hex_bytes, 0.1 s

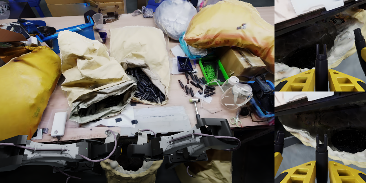R -21 889 170, -44 87 21, 89 45 -1, 14. L -110 888 172, 48 84 27, 86 -39 -32, 15. Camera 922, 0 85 52, 100 0 0

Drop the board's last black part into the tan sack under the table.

8048007FC807805803FFF800800800800800800FFF
